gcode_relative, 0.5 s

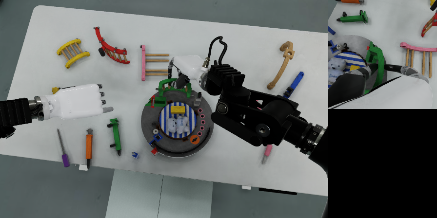R 478 18 94, -16 61 -78, 97 25 -1, 8, tips -25 139 199, -32 167 213, -39 127 163, -60 130 156, -82 134 150. L 361 212 111, 3 -9 -100, 27 -96 10, 62, tips 27 103 189, 28 197 197, 37 127 148, 58 132 142, 80 136 135. Camera 184 -1 773, 29 4 -96, 9 -100 -1

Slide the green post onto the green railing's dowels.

T1 G91 G1 X-5.8 Y0.2 Z-0.4 A0.0 B0.3 C-0.4 S0.0
T2 G91 G1 X0.0 Y0.0 Z0.0 A0.0 B0.0 C0.0 S65.6
